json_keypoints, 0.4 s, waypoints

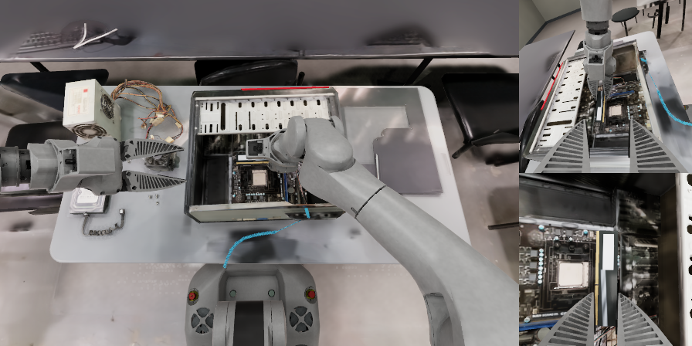R 560 -72 88, 28 16 -95, 96 2 29, 29. L 464 135 283, 25 -70 -66, -95 -6 -29, 58. Base. Camera 261 -38 809, 33 0 -94, -1 -100 0
{"right": {"points": [526.1, -91.9, 201.1, 536.2, -72.8, 80.5, 583.3, -71.8, 94.6]}, "left": {"points": [434.0, 220.0, 363.1, 426.5, 133.1, 271.9, 501.1, 137.7, 294.9]}, "base": [0.0, 0.0, 0.000]}

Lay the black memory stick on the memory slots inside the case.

{"right": {"points": [531.5, -93.2, 178.7, 555.2, -73.6, 62.3, 574.4, -73.3, 68.0]}, "left": {"points": [432.6, 219.7, 358.1, 423.6, 132.6, 266.9, 500.0, 137.6, 289.4]}, "base": [-0.2, 0.2, 0.000]}
